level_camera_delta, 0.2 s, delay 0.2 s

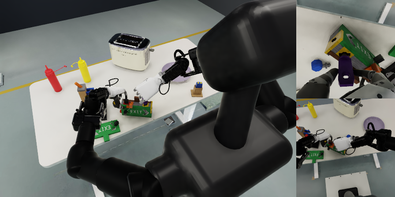R -16 691 595, -17 96 22, -78 0 -63, 23, tips -21 118 184, -22 164 203, -34 117 152, -55 123 145, -76 129 139. L -123 739 607, 46 88 -10, 22 0 98, 46, tips 20 124 171, 22 204 183, 30 145 130, 52 150 125, 74 154 119. Camera 811, 0 75 66, 100 0 0

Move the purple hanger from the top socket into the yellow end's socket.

R523448450474508498477i500500500 L500500500500500500454t500500500i500500500
